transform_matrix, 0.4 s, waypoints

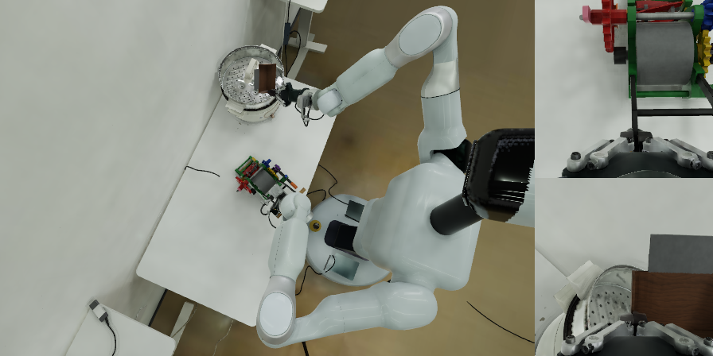R 622 -352 301, 88 -9 -47, 26 -73 63, 3. L 424 47 139, 26 -9 -96, -41 -91 -2, 6. Camera 390 213 1336, 9 -21 -97, -93 -37 0
right matrix: 0.400 0.263 0.878 0.622 0.674 -0.734 -0.088 -0.352 0.621 0.627 -0.471 0.301; gripper: 0.003
left matrix: 0.877 -0.407 0.256 0.424 -0.398 -0.913 -0.089 0.047 0.270 -0.023 -0.963 0.139; gripper: 0.006

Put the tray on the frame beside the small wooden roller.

right matrix: 0.289 0.475 0.831 0.656 0.925 -0.363 -0.114 -0.282 0.248 0.802 -0.544 0.300; gripper: 0.000
left matrix: 0.877 -0.407 0.255 0.423 -0.398 -0.913 -0.089 0.046 0.269 -0.023 -0.963 0.139; gripper: 0.000
